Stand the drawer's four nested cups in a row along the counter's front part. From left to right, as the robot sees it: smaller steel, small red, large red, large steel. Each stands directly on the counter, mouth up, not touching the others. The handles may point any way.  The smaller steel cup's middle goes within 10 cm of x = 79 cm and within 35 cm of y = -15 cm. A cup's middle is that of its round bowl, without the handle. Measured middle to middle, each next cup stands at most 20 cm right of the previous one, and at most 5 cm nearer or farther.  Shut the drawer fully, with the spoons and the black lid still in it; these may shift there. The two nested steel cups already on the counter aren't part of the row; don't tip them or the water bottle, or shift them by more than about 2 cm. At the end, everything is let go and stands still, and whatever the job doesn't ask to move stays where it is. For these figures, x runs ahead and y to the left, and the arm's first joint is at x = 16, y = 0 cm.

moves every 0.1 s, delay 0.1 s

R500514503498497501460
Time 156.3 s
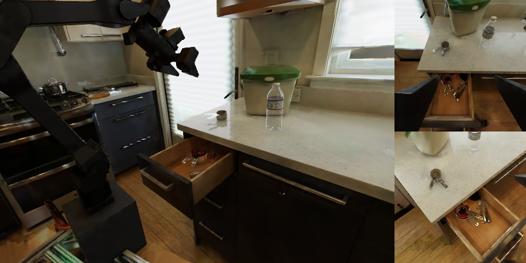C523 R492519410553565554572499431087

R499528505496495502460
R498546508494491503462
R499556509493489504484
R498562511492488505505
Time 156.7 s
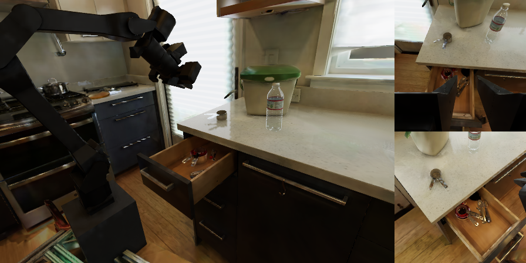C523 R491536413544572554579497439035

R498562511492489504500
R498561511492488504500
R499560511492488504500
R499561511492488504500
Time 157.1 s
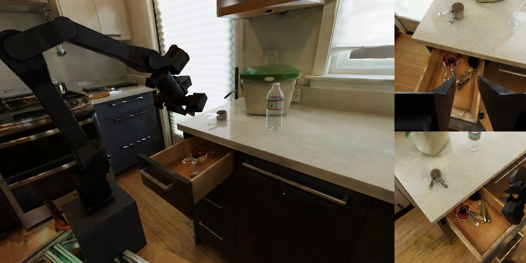C523 R490561416530580552588497453032

R498561511492489504500
R498561513493489504500
R498560514494490504500
R498556518495493502500
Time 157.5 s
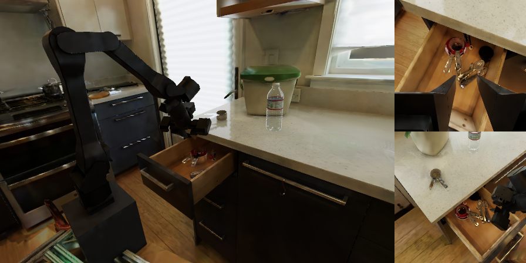C523 R489585421518587547594499466032

R498553521497496501500
R499540519
R499528515
R500513508
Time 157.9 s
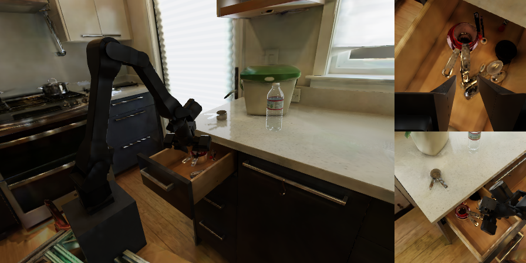C523 R488603427515588545596499470032

R501503503
R501499501
R501499501
hold
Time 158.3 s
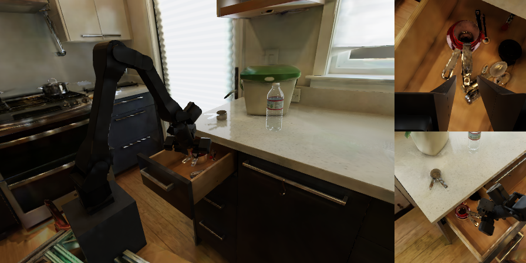C523 R488604428515588545595499470032

R501499501
hold
R503505507
R506511513
R505516512
R504519507
R502517503
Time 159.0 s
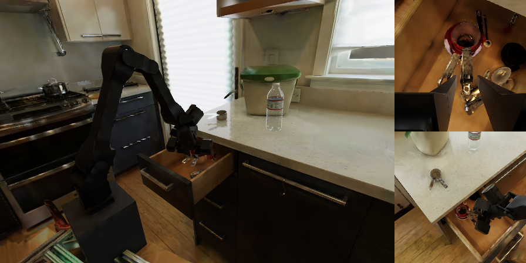C523 R490609432515588545596499471032

R501514502
R500509500
R500505499
R499502499500500500468
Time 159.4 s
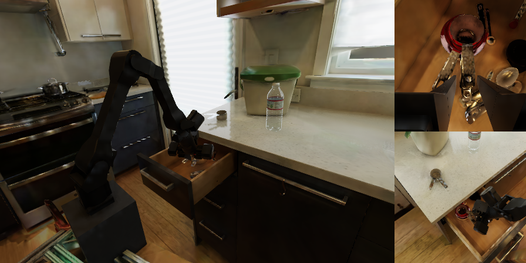C523 R490613432515588545596499470032

R500501499500500500468
R500501500500500500482
R500501500500500500484
R500501499500500500484
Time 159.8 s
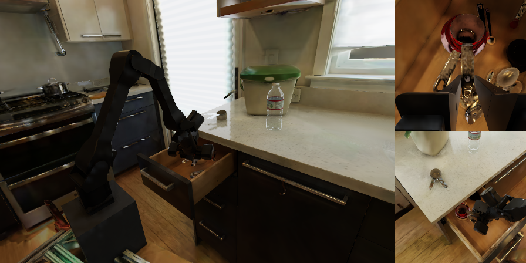C523 R490613432515588545596499470017

R499501499500500500484
hold
R500490499
R499479499
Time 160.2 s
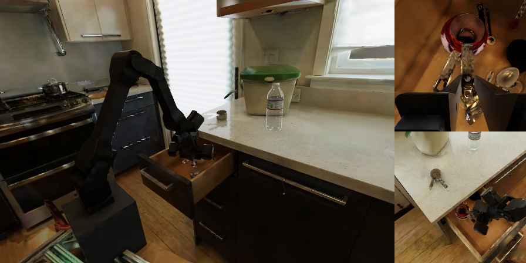C523 R490613432515588545596499470017

R499472500
R501470502
R501481501
R501492502
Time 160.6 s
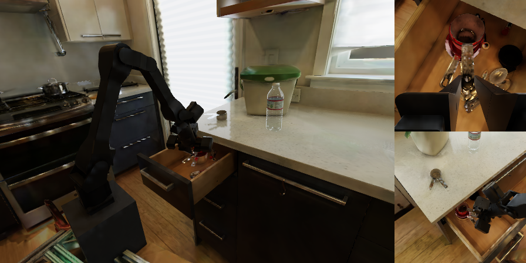C523 R490603432515588545595499470017

R500499501
hold
R491497492
R483494483
R482483473
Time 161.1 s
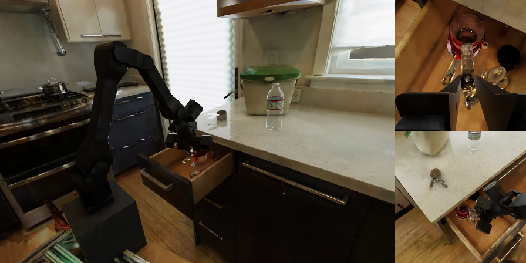C523 R486601427515588545596499470017

R486470470
R500453475
R512444480499500500490
R529444489500507500490
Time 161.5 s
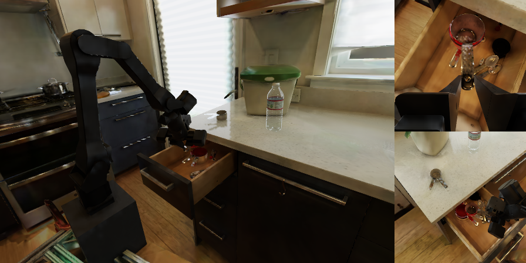C523 R486585419515588545595499470017

R540451495501514500490
R550470507502523500490
R556486515502529500490
R557497519501532500490
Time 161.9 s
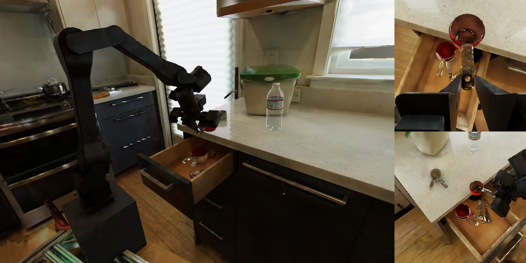C523 R508573421529588538580499440017

R557497519501532499490
R546506516501525499490
R537514513501519500490
R521516508501510500490
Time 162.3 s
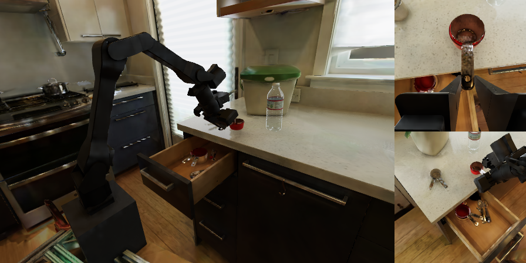C523 R523576426540587528559499419017

R511513505501504500490
R504508502
R502505501
R501502501500501499520
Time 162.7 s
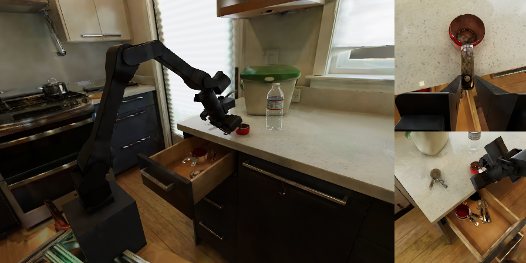C523 R526580427541587526555499416017

R500501501500500499520
R500500501500500500519
hold
hold
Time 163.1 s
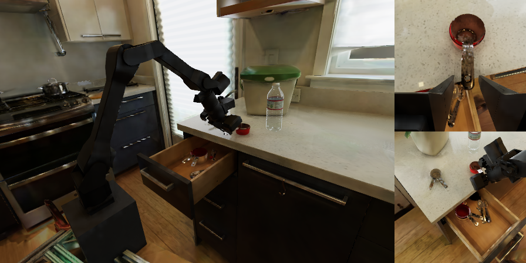C523 R526580427542587526555498416036

hold
hold
R508498505
R517496510501501500500
R519494511501502499500
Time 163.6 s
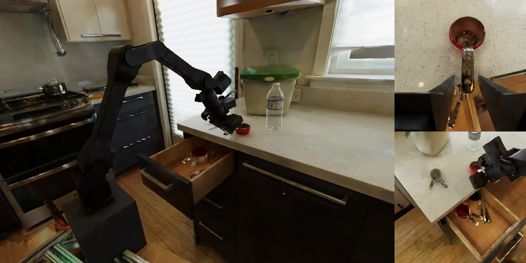C523 R530579429542587526554499416036

R517494510
R509497506
R503499502
R500501500500500500464
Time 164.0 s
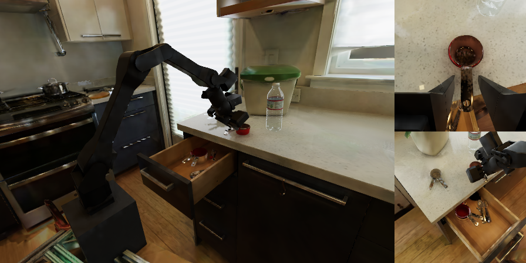C523 R534578432543587526553499415036

R500501500500500500464
R500500500500500500479
R500500500500500500486
R500500500500500500486
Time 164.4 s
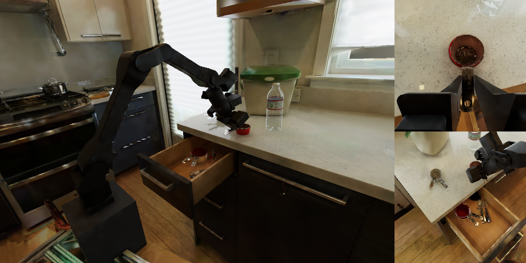C523 R534578432543586526553499415015

R500500500500500500486
R500490500
R500480499
R500473499
R499471500
R500481500
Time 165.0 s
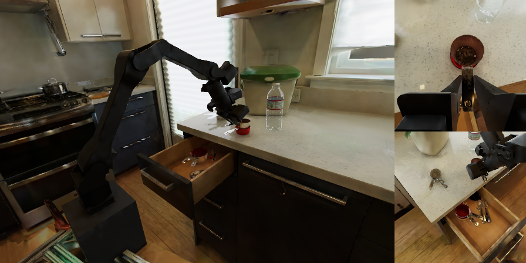C523 R534569432543587526553499415015

R500493500
hold
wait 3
R493498508
R485498516
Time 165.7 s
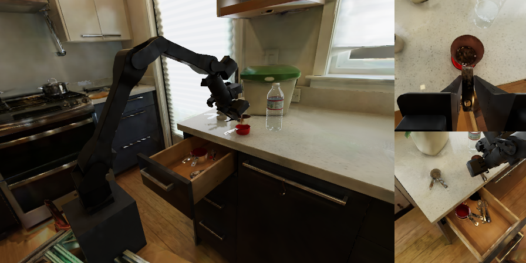C523 R533568432543587526553499415015

R474497526501500499490
R469496530502500498490
R471505528
R476514523501500499490
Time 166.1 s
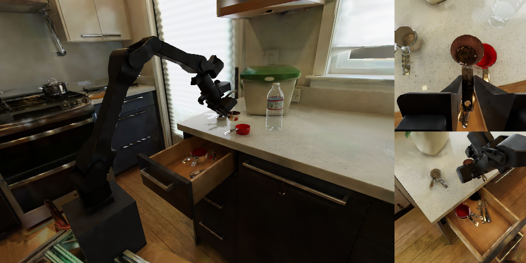C523 R522567444545585528554499416015

R488525512
R496531504
R500525500
R501517499
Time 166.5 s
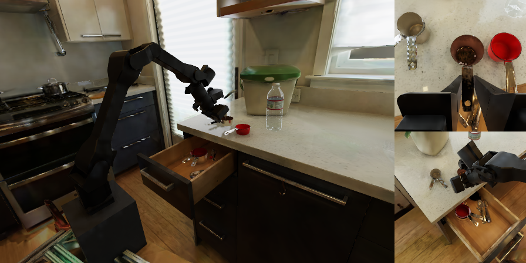C523 R519578447545585527553499415015

R500508500
R500506500
R500504500500500500522
R500503500500500500522
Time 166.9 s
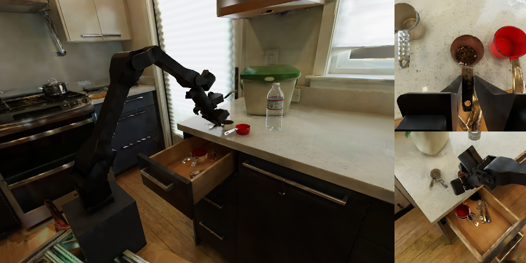C523 R519579447546585528553499415026

R500501500500500500521
hold
hold
hold
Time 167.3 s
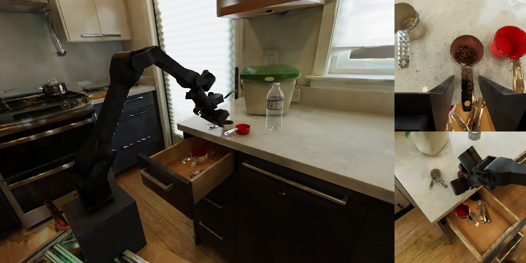C523 R519579447546585528553499415036

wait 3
R489494492
R478487485
R469495481499488500494
R467506479498476500494
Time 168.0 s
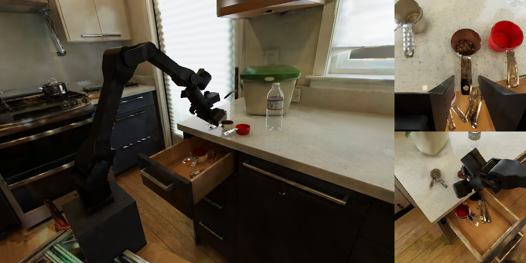C523 R512576442545585529556499417032

R471518480497469501500
R476521485497469501500
R477528486497468500500
R475533485498468501500
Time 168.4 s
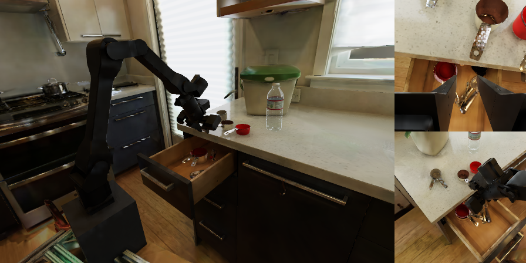C523 R500586434524587543589499454030

R473541483498474501500
R473548483498480500500
R479542486499490500500
R486530491500497500500
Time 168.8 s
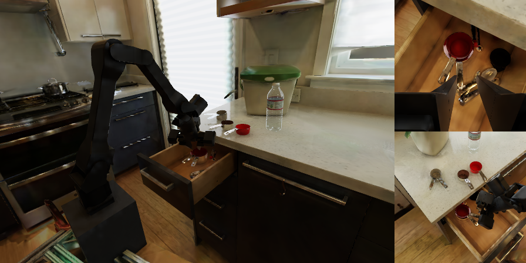C523 R491601428512588546597499476030

R494515496
R498505499
hold
hold
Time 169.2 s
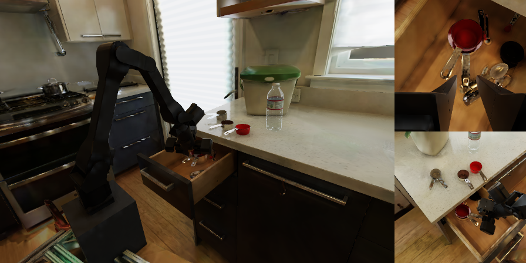C523 R489605427512588546597499476030

hold
R503506506
R505513511
R504517511
R502518506
R501516503
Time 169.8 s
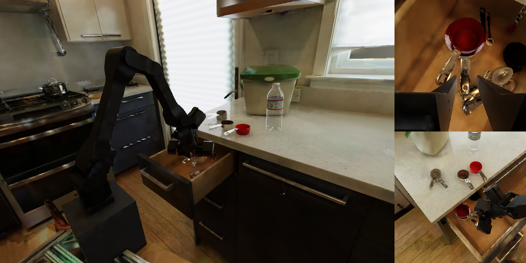C523 R490611430512588546597499476030

R501513502
R500508501
R500504501
R500502500500500500470
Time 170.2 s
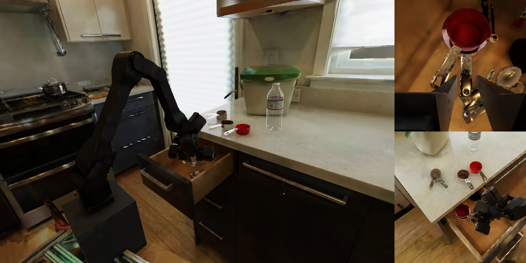C523 R490615431512588546597499476030

R500500500500500500470
R500500500500500500484
R500500500500500500486
R500500500500500500486
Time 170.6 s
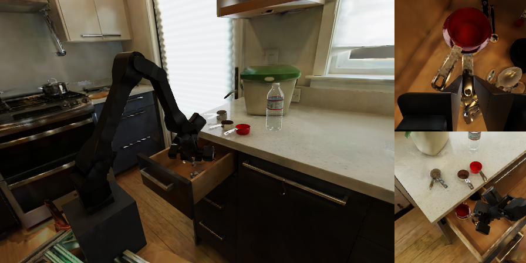C523 R490615431512588546597499476015

R500500500500500500486
R500493500
R500486500
R500481500
R500479500
R500487500
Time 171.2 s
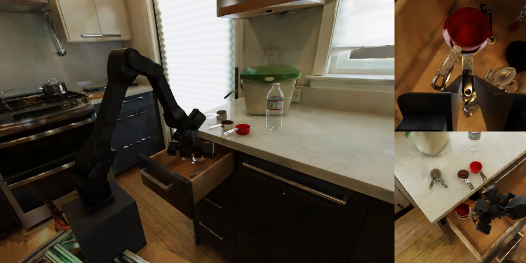C523 R490609430512588545597499476015

R501495501
R501499501
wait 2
R501498502
hold
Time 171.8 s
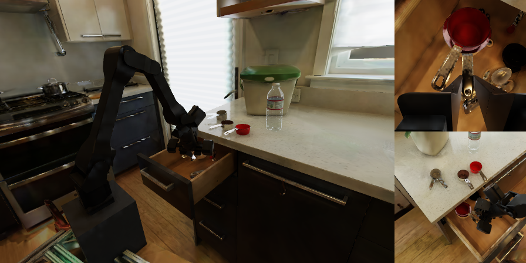C523 R490608430512588546597499476015

hold
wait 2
R491499491
R483497481
R475489470500501500490
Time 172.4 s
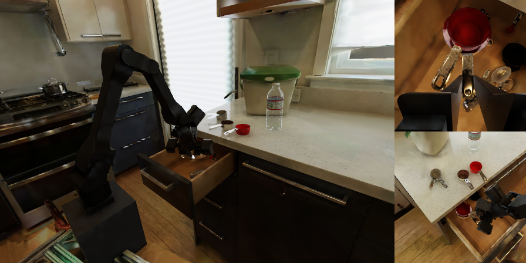C523 R486606426512588546597499475015

R473482465500502500490
R491464469500505501490
R510449476500508501490
R521440481500510500490
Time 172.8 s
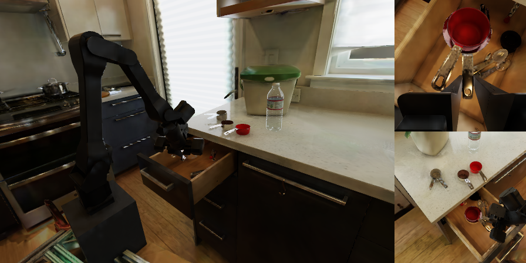C523 R483593415515588544595500469015

R519441482500509499490
R523442481500510499490
R526444480500511500490
R541460482500513500490
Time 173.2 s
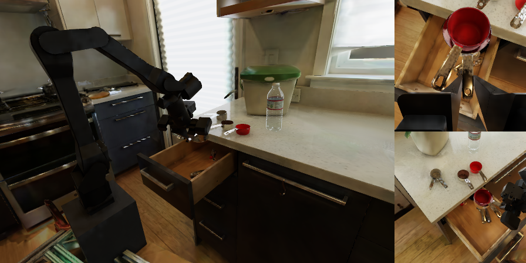C523 R493570408521588542590499456015

R553475484501514500490
R561491487500515500490
R564498489500515499490
R564502490500515499490
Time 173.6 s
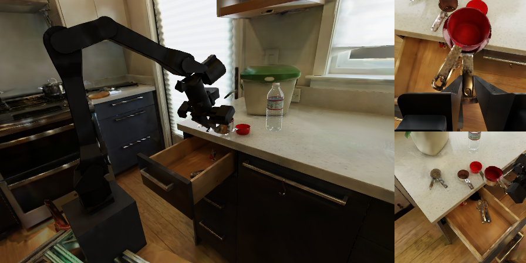C523 R515565403529588537579499439015

R564502490501514499490
R564501490501514500490
R564501490501515500490
R561502490500514500490
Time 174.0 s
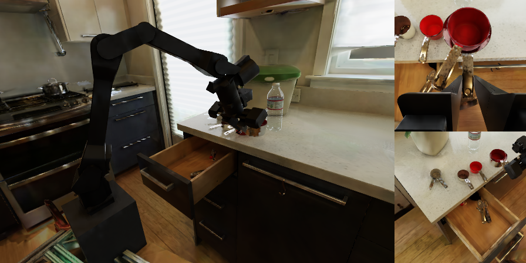C523 R541567398537588531565499424015

R558504491500513499490
R542513494500509500490
R530522495500506500490
R515523498
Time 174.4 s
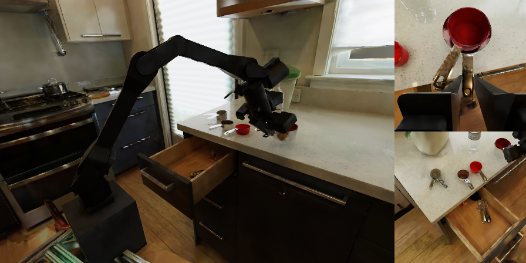C523 R558572395540588525554499416015

R507517500
R502509500
R500506500
R500503500500500500515
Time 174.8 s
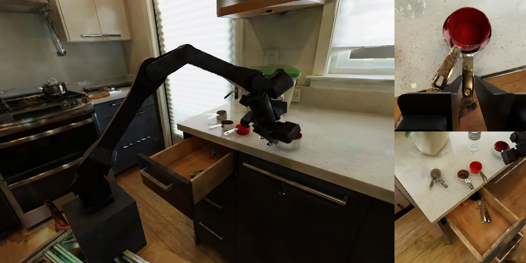C523 R560577395541588524553498415015

R500503500500500500515
R500502500500500500515
hold
hold
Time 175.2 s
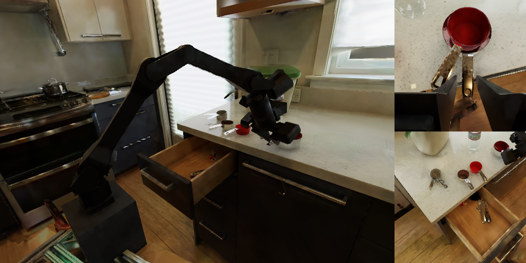C523 R560577395542588525553498415029

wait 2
R499489501500502500500
R499478501501503500500
R498478508502512499500
R497486515502521498500
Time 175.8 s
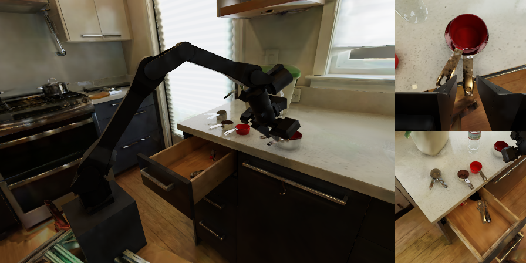C523 R560571396543587523548499412029

R496497517502524498500
R497500515502523498500
R498505511502518498500
R500507508501514498500
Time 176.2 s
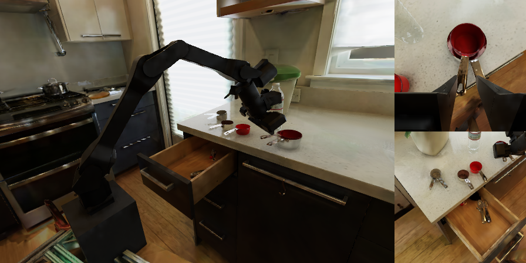C523 R559571403552585509518499402029

R500512505501508499500
R500514502500504500500
R500510500
R500505500
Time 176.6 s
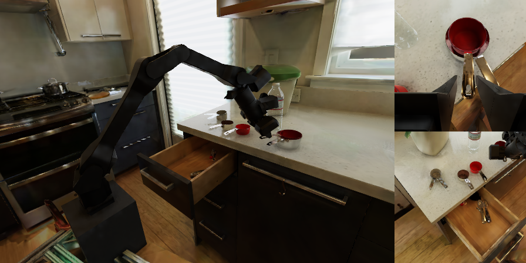C523 R558576404552585505511499401029

R501501500500500499471
R501501500500500500471
R500500500500500500483
R500499500500500500484
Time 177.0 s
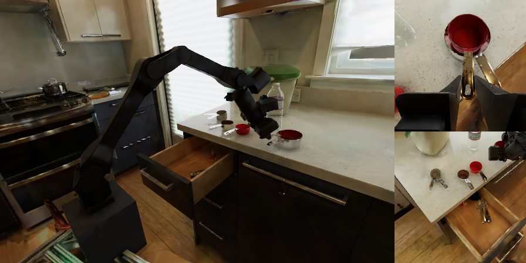C523 R558576404553585505511499401017

R500500500500500500484
R501500500500500500484
hold
hold
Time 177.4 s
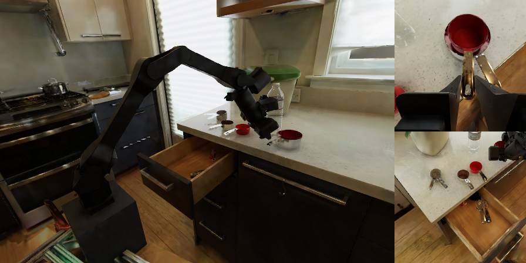C523 R558576404553585505511499401017

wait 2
R500489500
R499478500
R499472499
R499471499
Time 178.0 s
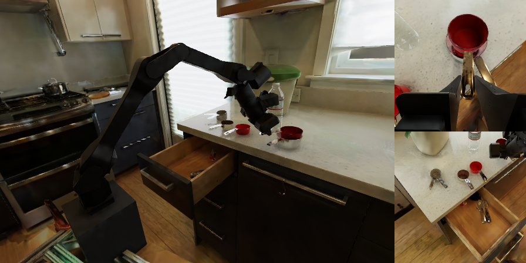C523 R558570404553585505511499401017

R499482500
R500493500
hold
hold
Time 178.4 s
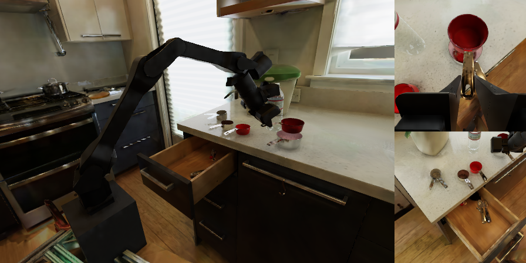C523 R558565404553585505511499401017

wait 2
R493500503500494500490
R486499507499489500490
R477497512498482499490
R471496515498477499490
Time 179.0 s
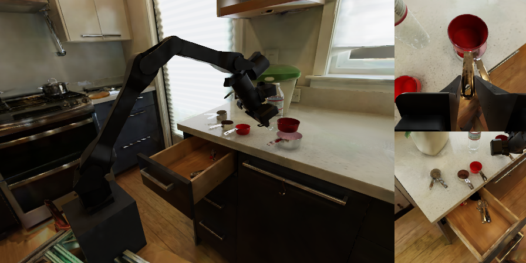C523 R554564406552585511524498403017

R470498515498476499490
R471500515498477499490
R481515510498484500490
R490526506499491500490
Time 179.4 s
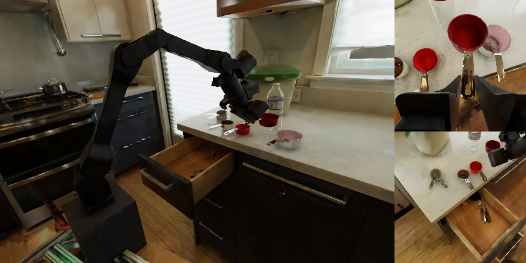C523 R543567412546585525553496416017

R497533501
R500534500
R500525500
R500516500
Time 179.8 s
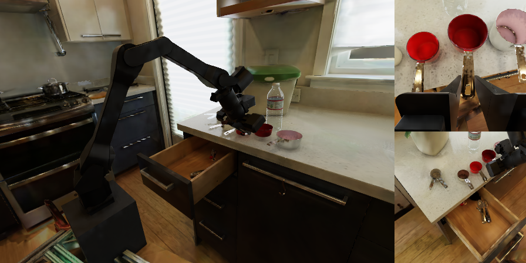C523 R542578412546585526554496416017

R500508500
R500506500
R500504500500500500520
R500502500500500500520
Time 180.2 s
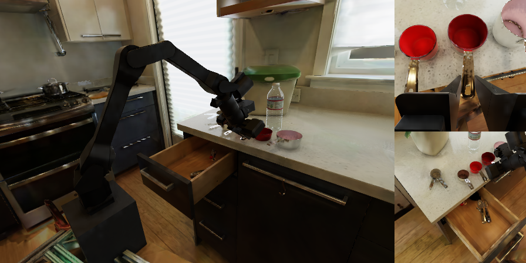C523 R542580412546585526554496416027

R500501500500500500519
hold
hold
hold
